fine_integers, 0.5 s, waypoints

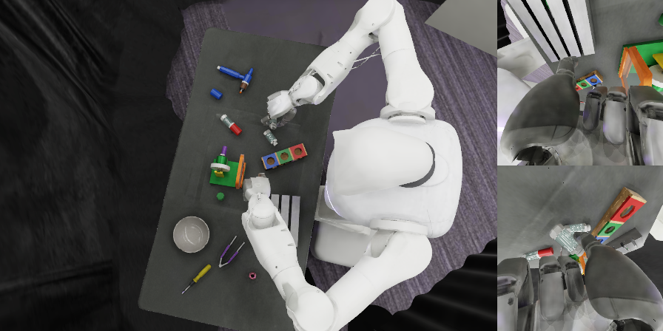R 361 -211 72, 11 19 -98, -99 -2 -12, 26, tips -50 -72 198, -49 -107 196, -28 -72 101, -7 -73 95, 13 -82 86. L 371 70 138, 1 1 -100, 48 -88 0, 67, tips -56 53 199, -54 133 198, -26 75 101, -7 77 96, 12 80 85. Camera 393 244 1402, 3 -20 -98, -99 -14 0
36146,-21149,7200,-21019,20377,755,2596,-4978,-7175,19776,-4883,-10717,19602,-2797,-7199,10117,-715,-7295,9496,1340,-8151,8629,37108,7040,13785,-30392,-7684,-118,6721,-5604,5310,19863,-5436,13292,19844,-2578,7509,10107,-683,7743,9621,1247,8008,8545

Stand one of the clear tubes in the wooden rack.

31891,-13704,9306,-15653,18887,5531,1226,-4980,-7172,19777,-4883,-10719,19603,-2797,-7201,10116,-715,-7295,9496,1340,-8152,8628,40264,13578,16728,-30409,-7716,-158,7011,-5598,5327,19863,-5426,13263,19845,-2577,7507,10109,-683,7742,9622,1247,8008,8545
